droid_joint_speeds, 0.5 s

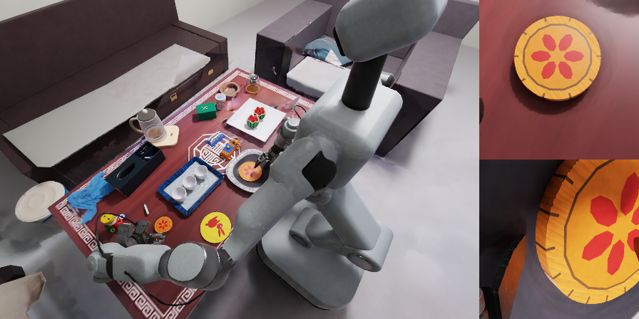R joints -68 52 -13 119 -68 10 -55, 264 -10 43, 27 47 -84, 42 73 54, 66. L joints 32 -20 19 -45 -29 -16 70, 401 583 90, 25 -44 -86, -87 -50 0, 98. Camera -49 535 1035, 36 -43 -83, -76 -65 0

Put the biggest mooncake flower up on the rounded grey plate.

[-0.11, -0.24, 0.22, 0.42, 0.23, -0.05, -0.21, 0.34, 0.00, 0.00, 0.00, 0.00, 0.00, 0.00, 0.00, 0.02]
